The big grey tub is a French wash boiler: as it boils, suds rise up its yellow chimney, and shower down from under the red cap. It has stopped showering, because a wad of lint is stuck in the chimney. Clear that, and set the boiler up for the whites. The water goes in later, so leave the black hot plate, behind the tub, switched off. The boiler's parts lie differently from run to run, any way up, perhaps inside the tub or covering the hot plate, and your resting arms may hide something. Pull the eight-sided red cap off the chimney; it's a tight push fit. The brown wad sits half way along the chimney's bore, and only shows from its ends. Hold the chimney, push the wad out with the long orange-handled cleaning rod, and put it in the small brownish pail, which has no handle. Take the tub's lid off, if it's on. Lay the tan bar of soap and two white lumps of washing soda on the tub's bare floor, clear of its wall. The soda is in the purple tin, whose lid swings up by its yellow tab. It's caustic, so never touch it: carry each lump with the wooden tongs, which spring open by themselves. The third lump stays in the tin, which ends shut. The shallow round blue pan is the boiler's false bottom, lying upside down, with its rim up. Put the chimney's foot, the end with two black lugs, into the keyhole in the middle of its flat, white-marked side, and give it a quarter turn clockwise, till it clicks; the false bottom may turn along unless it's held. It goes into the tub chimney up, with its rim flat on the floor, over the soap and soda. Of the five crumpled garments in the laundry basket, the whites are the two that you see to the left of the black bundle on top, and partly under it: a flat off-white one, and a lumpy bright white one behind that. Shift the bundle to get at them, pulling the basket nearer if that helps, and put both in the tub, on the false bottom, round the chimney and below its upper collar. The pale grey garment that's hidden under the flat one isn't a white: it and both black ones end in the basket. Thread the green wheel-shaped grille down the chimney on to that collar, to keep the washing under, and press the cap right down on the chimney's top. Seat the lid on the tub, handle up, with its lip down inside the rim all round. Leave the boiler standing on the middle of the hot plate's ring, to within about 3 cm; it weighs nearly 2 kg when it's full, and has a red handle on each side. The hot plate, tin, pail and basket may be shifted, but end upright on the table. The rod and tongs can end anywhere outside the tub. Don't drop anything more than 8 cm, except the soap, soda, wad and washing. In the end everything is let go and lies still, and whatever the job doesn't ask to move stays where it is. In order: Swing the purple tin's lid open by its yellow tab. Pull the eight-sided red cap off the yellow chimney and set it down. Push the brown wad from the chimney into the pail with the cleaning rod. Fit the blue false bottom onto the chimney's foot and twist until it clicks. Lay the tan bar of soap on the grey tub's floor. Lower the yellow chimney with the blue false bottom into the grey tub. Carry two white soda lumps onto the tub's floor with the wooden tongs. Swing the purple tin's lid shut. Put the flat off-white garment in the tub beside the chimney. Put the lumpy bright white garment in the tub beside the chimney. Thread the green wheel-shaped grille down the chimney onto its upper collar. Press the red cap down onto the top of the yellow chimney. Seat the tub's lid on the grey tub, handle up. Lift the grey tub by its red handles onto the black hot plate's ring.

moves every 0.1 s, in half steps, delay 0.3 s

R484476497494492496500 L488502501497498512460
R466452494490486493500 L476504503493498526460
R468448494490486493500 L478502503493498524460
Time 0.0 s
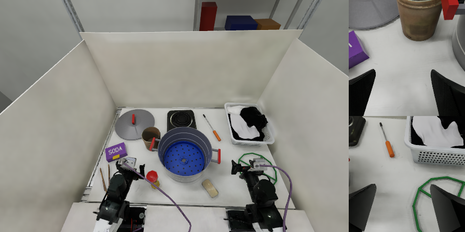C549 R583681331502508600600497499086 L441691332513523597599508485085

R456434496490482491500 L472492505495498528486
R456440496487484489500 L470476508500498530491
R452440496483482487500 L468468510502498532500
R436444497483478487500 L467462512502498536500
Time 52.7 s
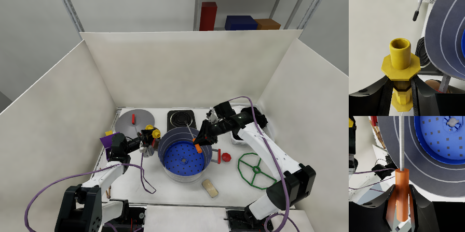C549 R519653340431571514570571491019 L470658360587502548523587455024

R438376381458482548490
R448374386458480548490
R463386400462478542490
R473400411466478536490
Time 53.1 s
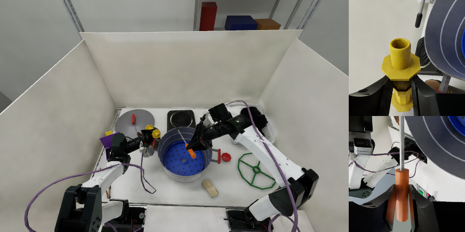C549 R509643327421561500560578482019 L470658360587502548523587455024

R485426437473484525490
R494444454483488519490
R500456466491490514490
R502464470495492512490
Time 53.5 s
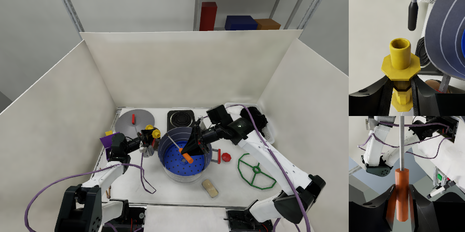C549 R503632316413547486549583474019 L470658360587502548523587455024

R503466472495492510490
R503468472497492510490
R503472474496492508490
R503480482498494506490
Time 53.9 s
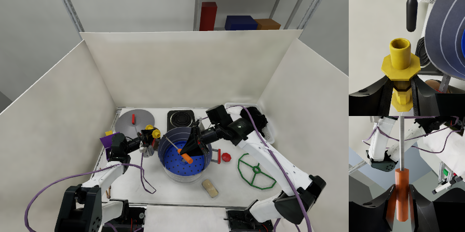C549 R502629315411543483546584471019 L470658360587502548523587455024

R502490492
hold
hold
hold
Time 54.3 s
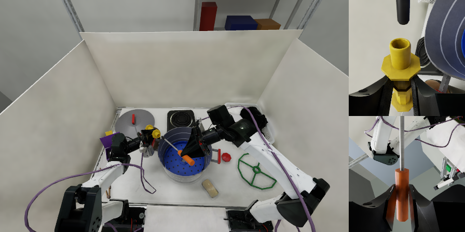C549 R502626311410539480544585471019 L470658360587502548523587455024

hold
L506498498
L510498495502502500490
L510498495
L510496495502502500490
L512494495
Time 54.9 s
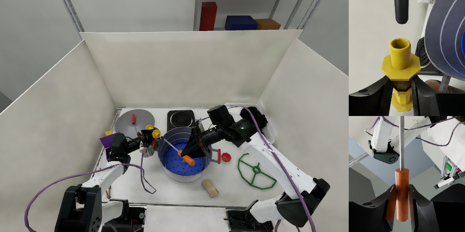C549 R502625311410539479543585471019 L471658360588502548523587455024

R500504502 L510494497
R500504502 L504494498
R500504504 L498494500
R500504504 L496492500
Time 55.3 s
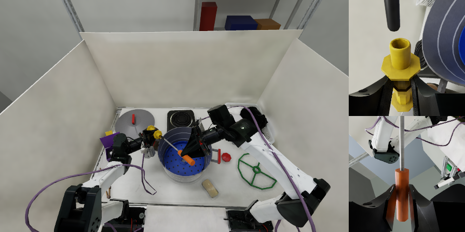C549 R502625311410538479543586472019 L473659359589502546522586455024

R498502504 L496492502
R498504504 L496492500
R498504504 L498492500
R498504504 L498492500
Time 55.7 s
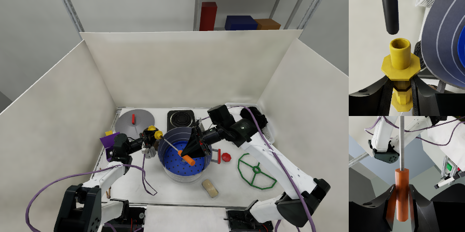C549 R502625311410539479543585471019 L474659359589502546522586454024

R498504504 L498492500
R498504504 L498492500
R500504502 L498494500
hold
hold
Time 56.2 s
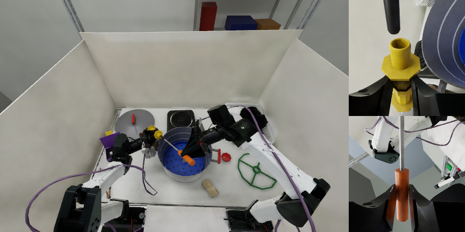C549 R502625311410539479543585471019 L473658359588502547522586455024

hold
L504494498500502498490
L508492498500504496490
L510490493
L512488491
L513488487
L513488485
L511492485494500498490
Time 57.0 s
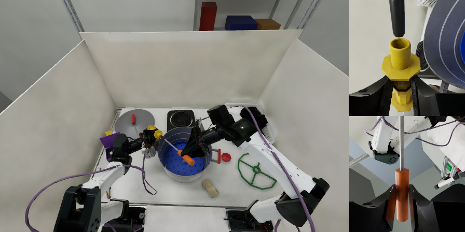C549 R502625311410539479544585471019 L473657359588501547523587456024

L509498488492500498490
L507504490490500499490
L504508496492500498490
L502510500490498499490
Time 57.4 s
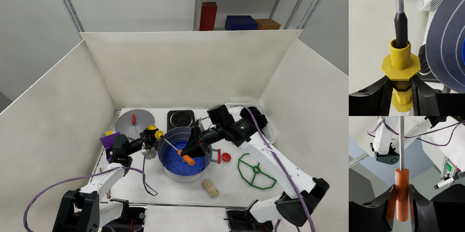C549 R502625311410539480544585471019 L475654357589499545522588458024

L502510500492498498490
L502510500492498498490
L502510500492500498490
L502510500492500498490
